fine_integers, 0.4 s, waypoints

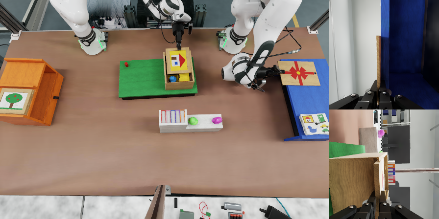R 156 110 179, 100 3 -8, 8 -2 100, 9. L 323 720 172, -1 100 0, 0 0 -100, 5. Camera 853 32 1049, -32 -1 -95, 0 100 -1
15581,10972,17860,12708,12782,12026,896,32263,71972,17198,-15753,-86,140,527

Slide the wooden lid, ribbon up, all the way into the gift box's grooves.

15488,10788,17944,12696,12827,11888,3568,32213,71974,17178,-15842,-78,124,37
